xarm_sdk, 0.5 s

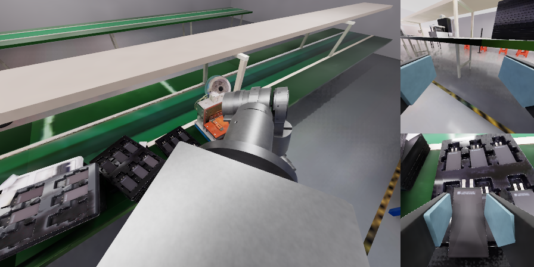R 282 -432 62, 66 -27 -70, -46 -89 -8, 41. L 330 399 -23, 100 0 -2, 0 -100 1, 82. Base. Head -67 50. Camera 38 -57 784, 25 -60 -76, -92 -39 1
right.set_servo_cartesian([281.5, -432.0, 62.0, -173.3, -44.9, -32.0])
right.set_gripper_position(425)
left.set_servo_cartesian([330.4, 399.1, -23.3, 150.8, -88.6, 29.2])
left.set_gripper_position(850)
base.move(0.0, 0.0, 0.0)
head.move(-66.8, 50.2)

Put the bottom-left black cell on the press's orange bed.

right.set_servo_cartesian([220.7, -545.3, 133.9, -165.3, -50.9, -42.8])
right.set_gripper_position(364)
left.set_servo_cartesian([330.4, 399.0, -23.2, 151.2, -88.6, 28.7])
base.move(-0.1, 0.0, 0.0)
head.move(-66.7, 50.2)
